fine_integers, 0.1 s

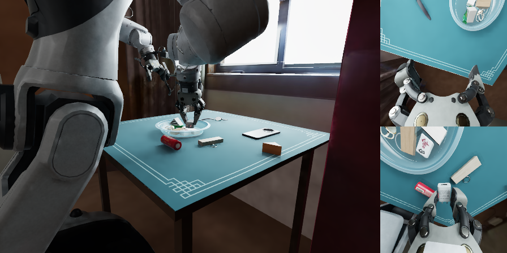R 267 -94 85, 17 12 -98, 59 -81 0, 30. L 399 325 202, 15 -45 -88, -95 -32 0, 120. Camera -192 -656 259, 61 75 -25, 78 -63 0
26668,-9422,8546,-29099,-9502,-3049,3043,39914,32509,20150,22698,-16260,5762,12036

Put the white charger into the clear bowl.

27387,-5877,8738,-28850,-10108,-3023,0,39915,32509,20152,22684,-16256,5764,12058
